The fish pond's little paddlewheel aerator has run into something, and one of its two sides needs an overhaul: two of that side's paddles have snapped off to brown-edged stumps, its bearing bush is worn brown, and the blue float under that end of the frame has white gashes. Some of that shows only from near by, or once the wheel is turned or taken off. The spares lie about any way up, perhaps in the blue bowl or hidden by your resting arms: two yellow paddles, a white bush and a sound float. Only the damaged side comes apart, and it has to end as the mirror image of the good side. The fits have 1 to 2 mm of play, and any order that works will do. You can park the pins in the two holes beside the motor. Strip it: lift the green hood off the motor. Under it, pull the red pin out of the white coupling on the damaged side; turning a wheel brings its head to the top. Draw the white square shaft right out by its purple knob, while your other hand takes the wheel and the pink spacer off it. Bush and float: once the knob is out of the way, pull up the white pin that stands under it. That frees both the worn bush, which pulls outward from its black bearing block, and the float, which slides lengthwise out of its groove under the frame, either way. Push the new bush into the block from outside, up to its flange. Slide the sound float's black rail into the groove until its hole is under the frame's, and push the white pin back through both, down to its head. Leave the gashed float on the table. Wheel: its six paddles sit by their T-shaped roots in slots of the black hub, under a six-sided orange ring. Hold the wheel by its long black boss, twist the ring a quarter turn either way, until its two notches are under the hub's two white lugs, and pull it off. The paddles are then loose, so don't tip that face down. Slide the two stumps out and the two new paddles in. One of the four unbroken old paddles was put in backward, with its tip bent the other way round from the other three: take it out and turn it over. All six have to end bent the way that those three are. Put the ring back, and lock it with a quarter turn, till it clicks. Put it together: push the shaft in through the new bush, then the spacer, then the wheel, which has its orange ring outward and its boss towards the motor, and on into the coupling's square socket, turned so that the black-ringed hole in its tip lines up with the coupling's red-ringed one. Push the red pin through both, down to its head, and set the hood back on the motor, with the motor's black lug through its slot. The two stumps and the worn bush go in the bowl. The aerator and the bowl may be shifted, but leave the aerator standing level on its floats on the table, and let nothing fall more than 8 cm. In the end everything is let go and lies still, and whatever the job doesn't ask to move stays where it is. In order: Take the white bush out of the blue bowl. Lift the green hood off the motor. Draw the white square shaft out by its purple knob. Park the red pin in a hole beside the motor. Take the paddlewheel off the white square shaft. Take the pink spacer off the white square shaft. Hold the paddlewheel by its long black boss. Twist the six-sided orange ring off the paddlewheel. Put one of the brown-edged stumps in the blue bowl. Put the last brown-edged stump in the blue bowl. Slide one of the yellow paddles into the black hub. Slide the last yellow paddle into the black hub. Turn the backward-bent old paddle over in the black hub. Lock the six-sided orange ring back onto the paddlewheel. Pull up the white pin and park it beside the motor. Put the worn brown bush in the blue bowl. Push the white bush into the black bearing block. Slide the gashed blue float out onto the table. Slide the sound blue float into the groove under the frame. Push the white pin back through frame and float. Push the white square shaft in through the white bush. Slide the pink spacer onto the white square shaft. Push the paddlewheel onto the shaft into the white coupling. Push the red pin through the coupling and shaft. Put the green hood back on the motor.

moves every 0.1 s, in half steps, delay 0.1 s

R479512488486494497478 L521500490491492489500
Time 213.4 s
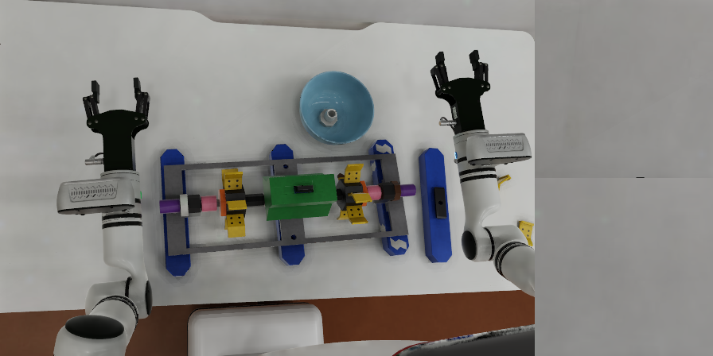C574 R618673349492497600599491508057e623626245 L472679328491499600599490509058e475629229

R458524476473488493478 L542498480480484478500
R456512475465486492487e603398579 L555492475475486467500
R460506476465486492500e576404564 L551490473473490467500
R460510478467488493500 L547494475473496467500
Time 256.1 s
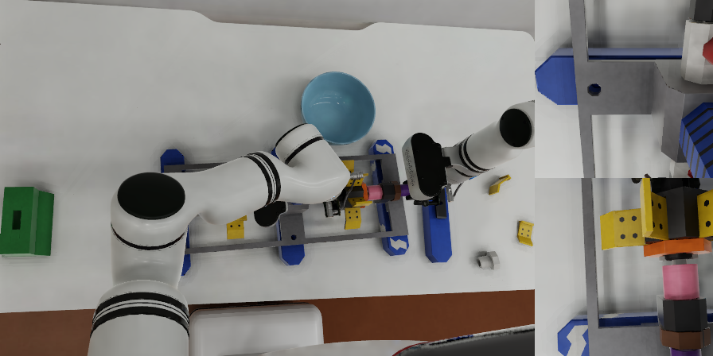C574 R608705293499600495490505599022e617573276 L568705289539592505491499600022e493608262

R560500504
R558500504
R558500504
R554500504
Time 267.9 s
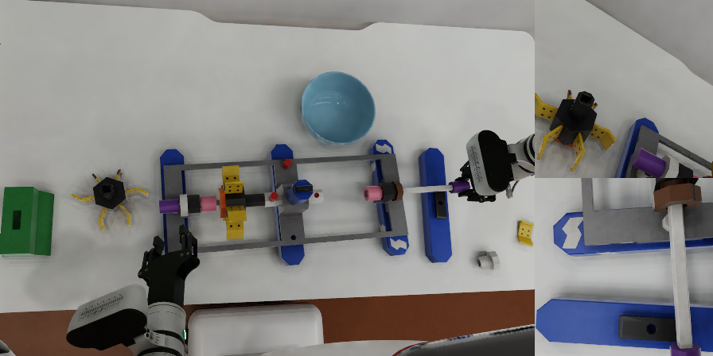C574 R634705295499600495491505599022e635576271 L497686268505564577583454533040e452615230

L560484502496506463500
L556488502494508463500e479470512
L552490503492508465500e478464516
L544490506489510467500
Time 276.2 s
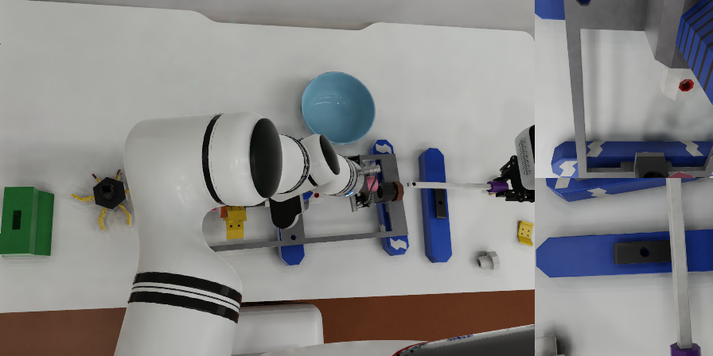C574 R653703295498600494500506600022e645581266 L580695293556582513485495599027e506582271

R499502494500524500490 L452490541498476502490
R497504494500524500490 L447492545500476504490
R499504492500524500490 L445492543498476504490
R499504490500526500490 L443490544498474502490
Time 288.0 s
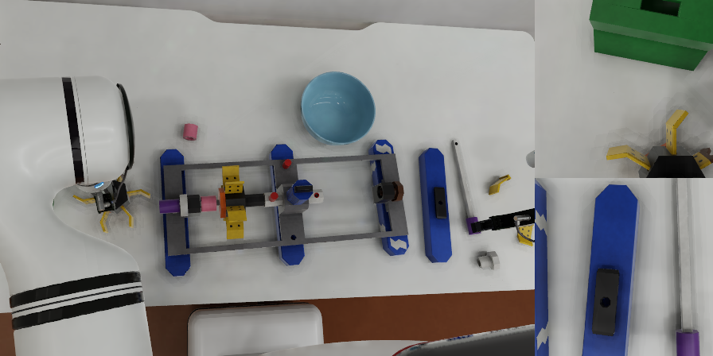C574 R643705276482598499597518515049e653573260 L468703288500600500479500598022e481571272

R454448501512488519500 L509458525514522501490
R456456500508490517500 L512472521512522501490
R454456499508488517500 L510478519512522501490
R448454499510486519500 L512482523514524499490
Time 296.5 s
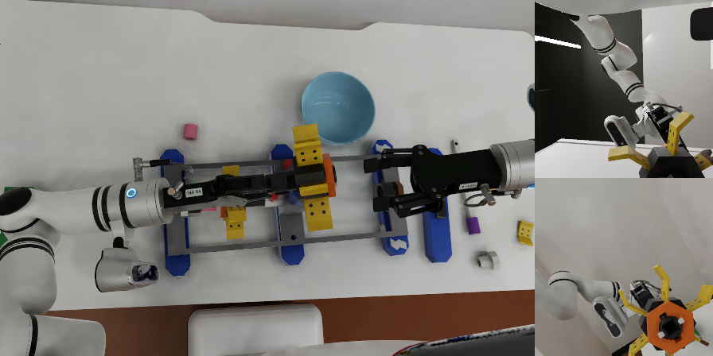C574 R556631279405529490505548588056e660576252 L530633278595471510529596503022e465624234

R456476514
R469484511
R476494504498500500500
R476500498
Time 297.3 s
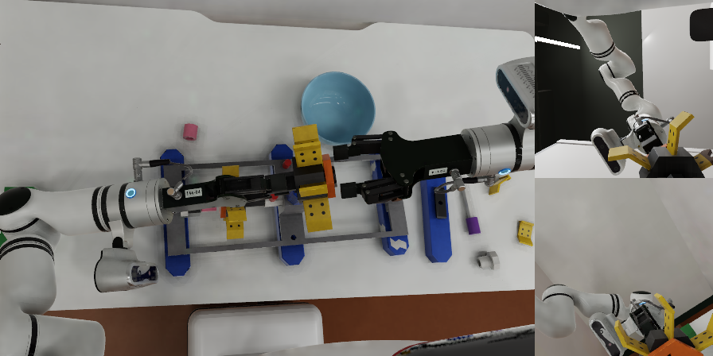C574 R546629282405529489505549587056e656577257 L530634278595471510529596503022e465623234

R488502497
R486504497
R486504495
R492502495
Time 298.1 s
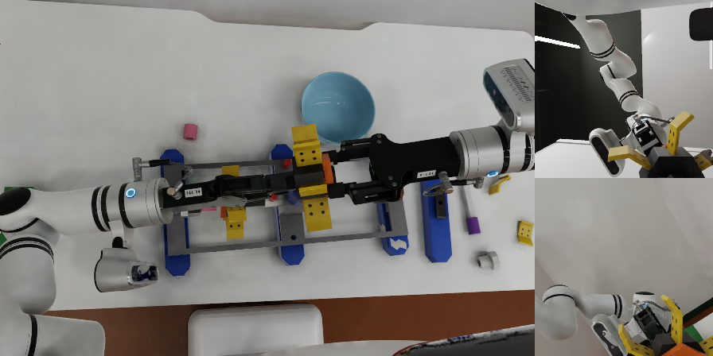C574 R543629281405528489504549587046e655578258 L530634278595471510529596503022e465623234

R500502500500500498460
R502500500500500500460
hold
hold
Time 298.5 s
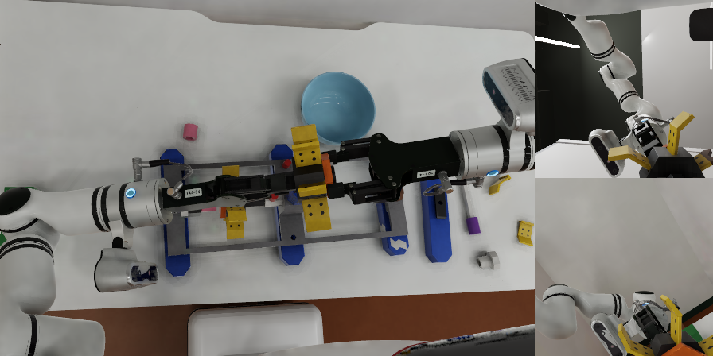C574 R542629281405529489504550587046e655578258 L530634278595471510529596503022e465623234

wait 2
R500500500526492503490
R500500500550484505490
R500502500556484506490
R500502500556484508490
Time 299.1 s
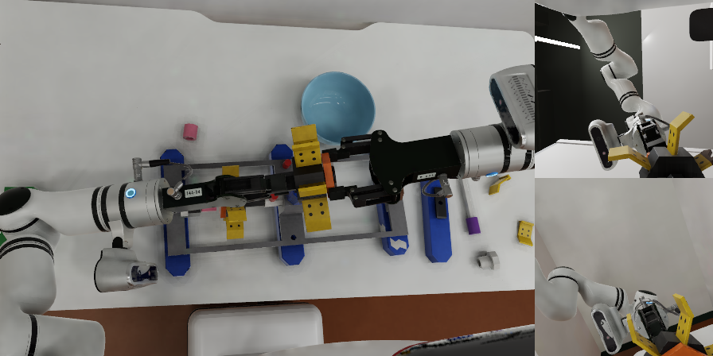C574 R543629281405529488496527596046e655579258 L530634278595471510529596503022e465623234

R500502500556484508490
R500502500556482506490
R500502502556482506490
R500502502557484508490
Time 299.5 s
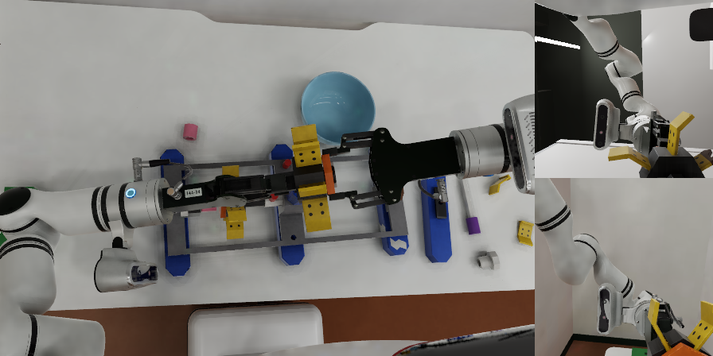C574 R543629280405529488483484597046e656583256 L530634278595471510529596503022e465623234

R500504502556484508490
R500504502556484506490
R500502502556484506490
R500502502556484508490e501530488
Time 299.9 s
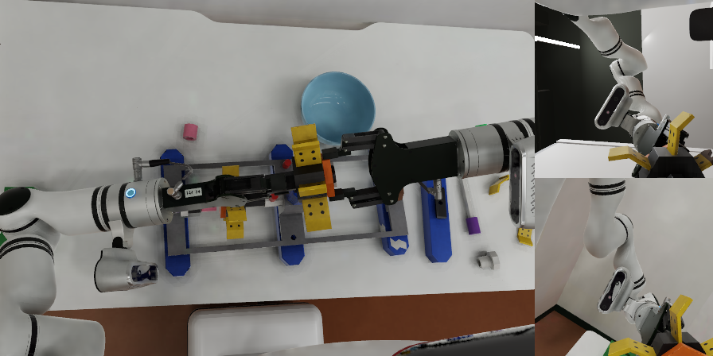C574 R543629280405529488472440575046e656588255 L530634278595471510529596503022e465623234

R500502502556484508490e499532488
R500502502556484508490
R500502502532490503490
R500502502508498501490
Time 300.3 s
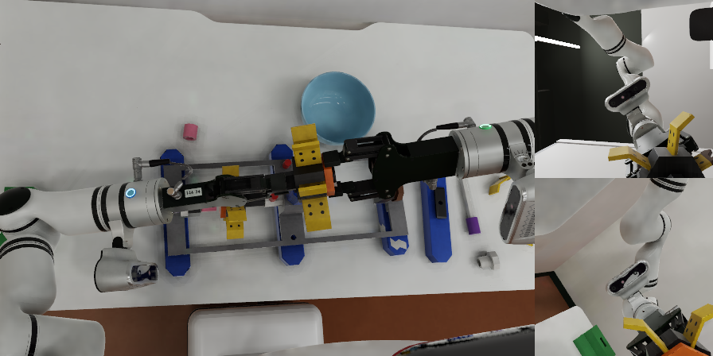C574 R543629280405529488469418548046e656591253 L530634278595471510529596503022e465623234

hold
hold
R520494504
R539488508
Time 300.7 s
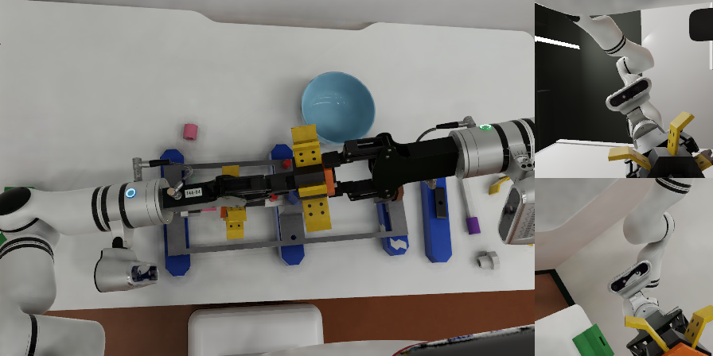C574 R543629280405529488469417546046e657591253 L530634278595471510529596503022e465623234

R554496507501500494490
R556506502503500490490
R545532489508496483490
R534558479510494477490
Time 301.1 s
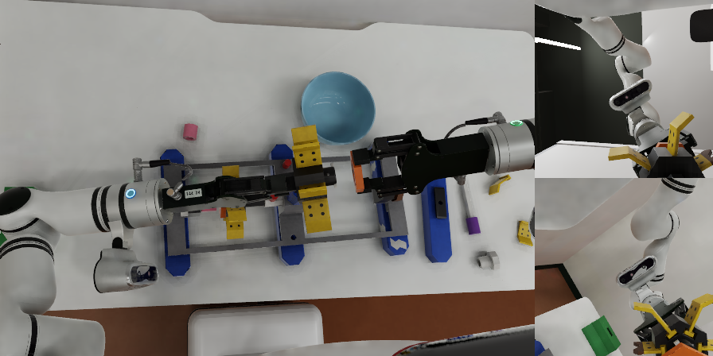C574 R553630281407534488465418545046e660588250 L530633278595471510529596503022e465623234

R524556478508494477490
R524554482508496477490
R526558481511494475490
R524554480510494477490
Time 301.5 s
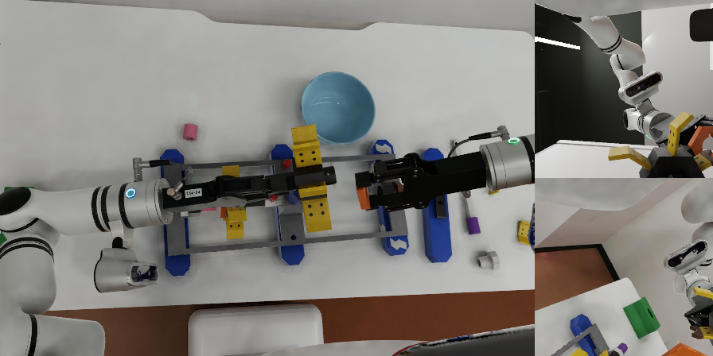C574 R558642277414550488450422538046e662583249 L530634278595471510529596503022e465623234

R524554482510494477490
R526560481511494475490
R524554482510494477490
R524552484510494477490
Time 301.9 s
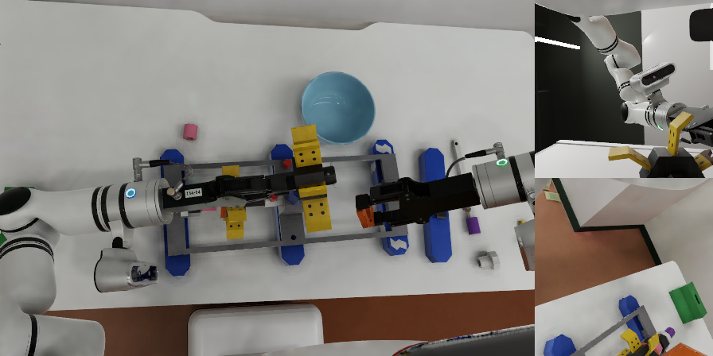C574 R564655273425565489436430531046e662579250 L530634278595471510529596503022e465623234

R526558483511494475490
R522552484508492477490
R522550484508490477490
R522556482511490475490
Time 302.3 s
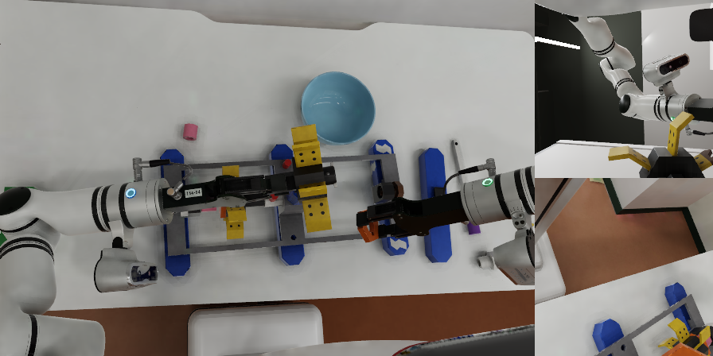C574 R569667270438578491423441525047e659575253 L530634278595471510529596503022e465623234

R518550482510490479490
R516550484510488479490
R520558482509488475490
R514548481508488479490
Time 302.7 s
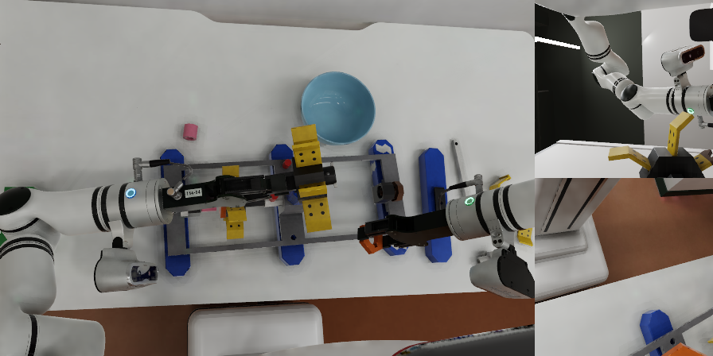C574 R575679266453588493413455519047e653572260 L530634278595471510529596503022e465623234

R512548485510486479490e452506537
R518556480508484477490e452524533
R518554478506484479490
R518554478506486477490
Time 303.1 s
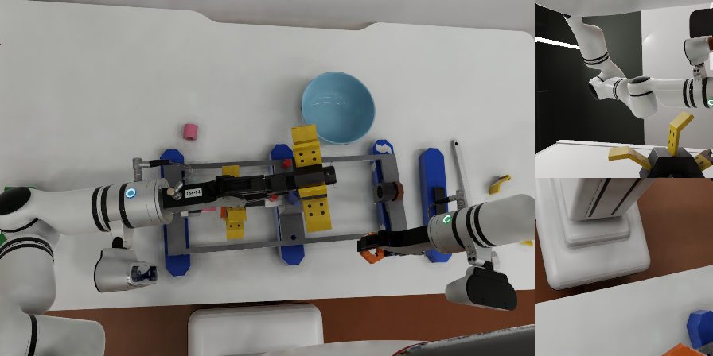C574 R580690263469595495406469511047e643574267 L530634278595471510529596503022e465623234

R522560478507486475490
R520554478504486478490
R521556476504490478490
R523558476504490476490
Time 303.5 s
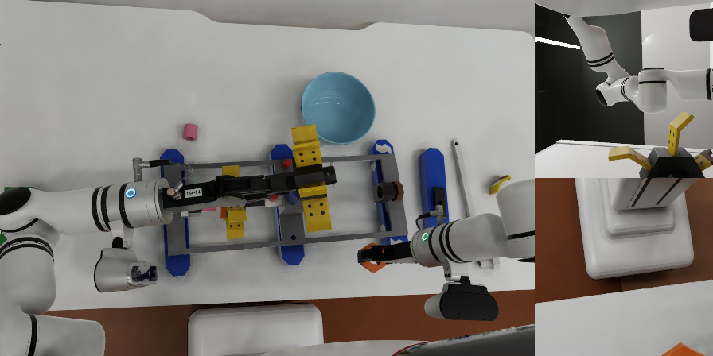C574 R584701260485599498401485503047e635583270 L530634278595471510529596503022e465623234

R519554474504490478490
R510532483503494486490
R503528488501496494490
R503530494
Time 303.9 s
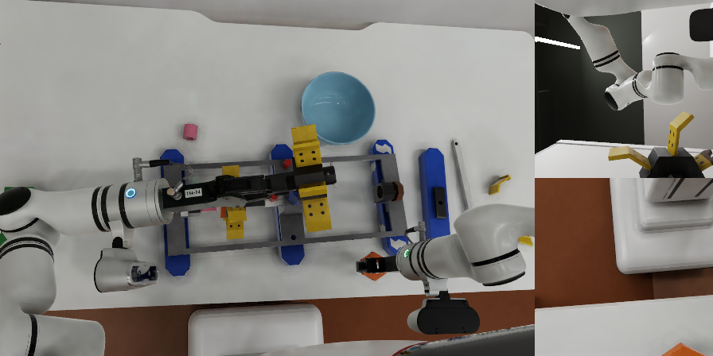C574 R588710257497600500400497498047e628592271 L530634278595471510529596503022e465623234

R503530492500498496490
R501524492e482514500
R501520494
R500516498
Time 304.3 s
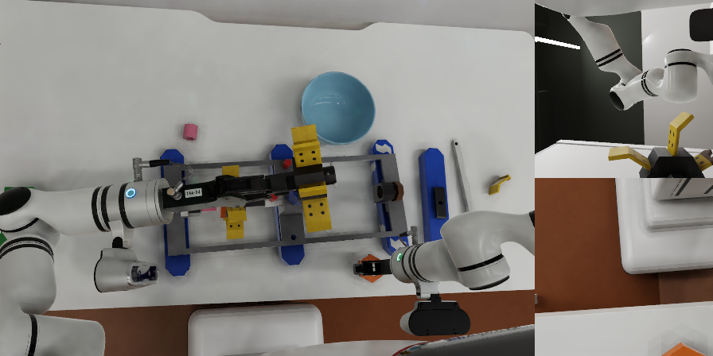C574 R588716257499600501400499498047e625596270 L530634278595471510529596503022e465623234

R500510498
R503512494
R500514496
R500514496
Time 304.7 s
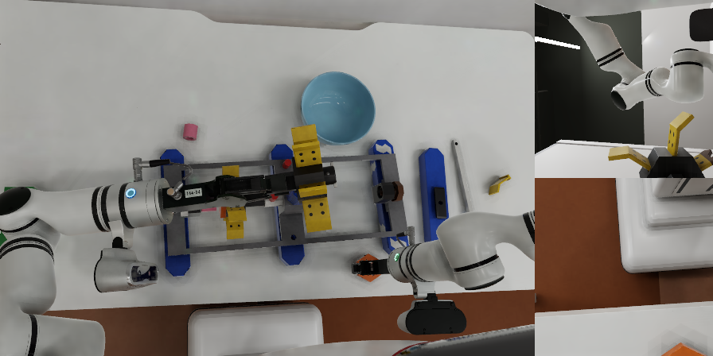C574 R589719257499600501400499497047e625598270 L530634278595471510529596503022e465623234

R498508496
R500504496
hold
hold
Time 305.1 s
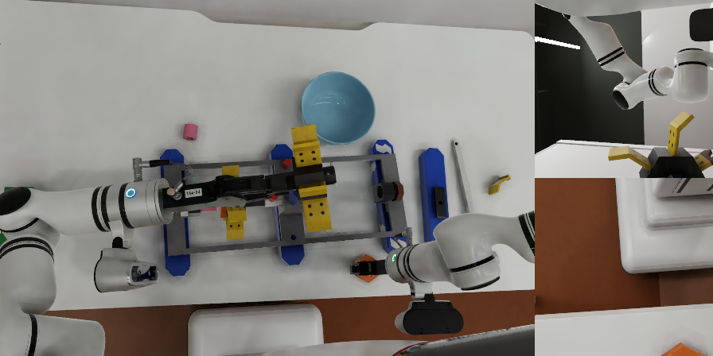C574 R588720257499600501400499497047e624599270 L530634278595471510529596503022e465623234

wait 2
R500500498498498498514
R500500498500500498511
R500498502500500500510
hold
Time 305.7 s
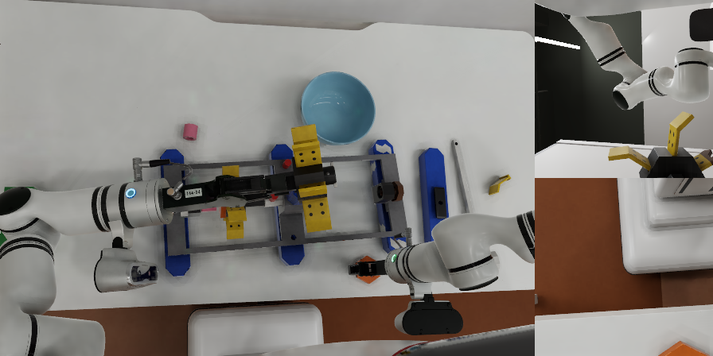C574 R588720256500600501400500497055e624599270 L530634278595471510529596503022e465623234

hold
hold
hold
hold
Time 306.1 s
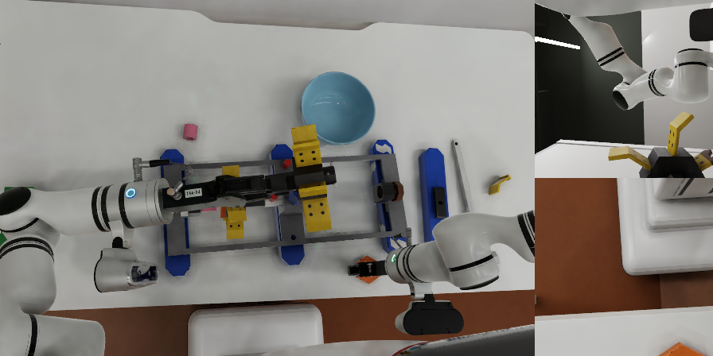C574 R588720256500600500400500497056e624598270 L530634278595471510529596503022e465623234

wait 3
R498470502500502502500 L476494500
R496440504 L452488499498500502490
R495444508500502502500 L452486499
R486448517497510512500 L476492500534490505490
R473442523492520523500 L494498501567480509490
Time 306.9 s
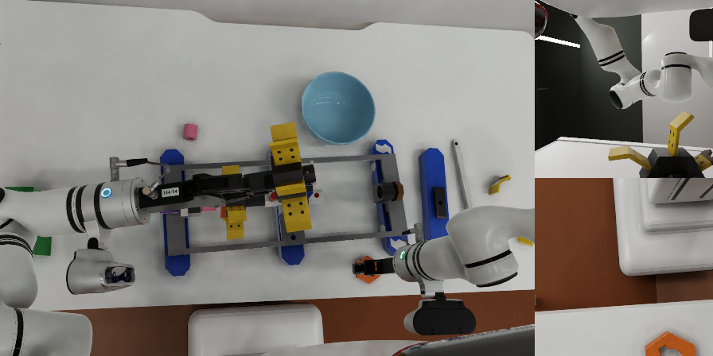C574 R587710256497600499400497499056e627591272 L523632278595471510528596508022e463621235

R479458524494516517500 L500500500552486505490
R481458526494518517500 L498502498554486505490
R468448523491520525500 L500498498576480508490
R480462522494516517500 L502498500548486505490e495502491
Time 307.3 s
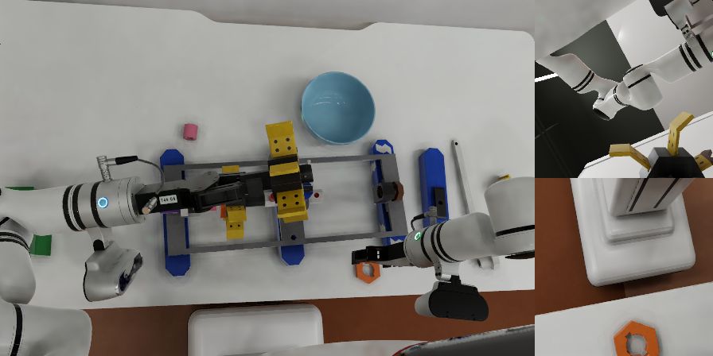C574 R582701260482598494402483511056e634582271 L523632278595472510519582555022e462620236

R482462520494516517463e519460496 L500500500550484505490
R470448523492520523463e525458489 L498502498575478510490
R477460526494518517475 L498502500550486507490
R477462524492518517494 L498500500512496501490
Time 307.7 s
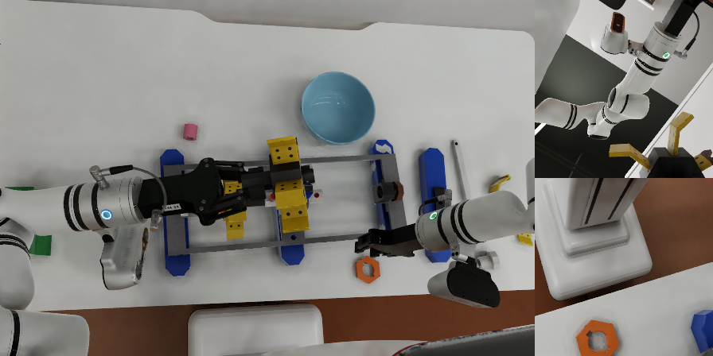C574 R577692265467594492407470522023e640574269 L523632278595472510506551586022e462621235

R472452521488520523500
R482464518490520517500
R489468513488518515500
R474452517486518523500
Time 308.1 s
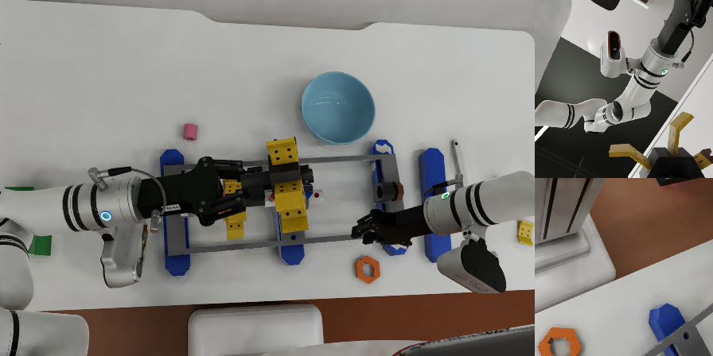C574 R571684269454589491415459534020e648575264 L523632278595472510505549587022e462621235

R480464518488518517500
R485468511486516517500
R472450519486516523500
R480464516488514517500
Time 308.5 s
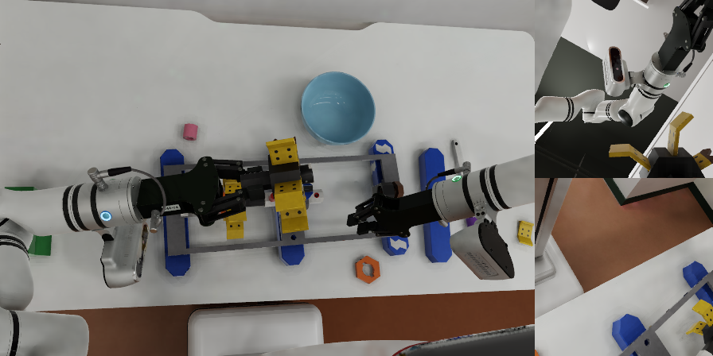C574 R566674273441580490426451546020e653578260 L523632278595472510505549587022e462621235

R483466512486512517500
R472452519482514522500
R476462514486512519500
R475464509486510519500
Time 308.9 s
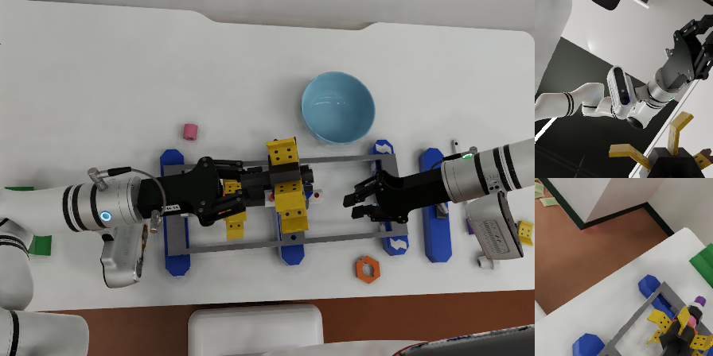C574 R561666278430570489437447557020e656582257 L523632278595472510505549587022e462621235

R468452517481512524500
R474462515486510519500
R477464512484508518500
R470450519479510524500
